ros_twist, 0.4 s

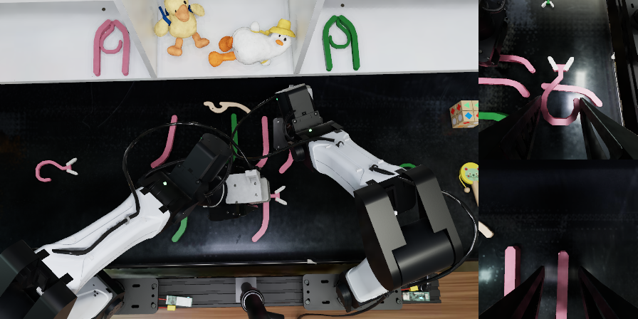R 357 -145 18, 43 0 -90, 2 -100 0, 40. L 191 -46 85, 1 -69 -72, -100 -3 2, 46. Camera 67 -9 891, 24 -2 -97, -2 -100 1

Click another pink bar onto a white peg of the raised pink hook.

right_twist: {linear: {x: 0.001, y: -0.001, z: 0.000}, angular: {x: 0.00, y: 0.00, z: 0.00}}
right_gripper: {position: 0.000}
left_twist: {linear: {x: 0.000, y: 0.000, z: 0.000}, angular: {x: 0.00, y: 0.00, z: 0.00}}
left_gripper: {position: 0.000}
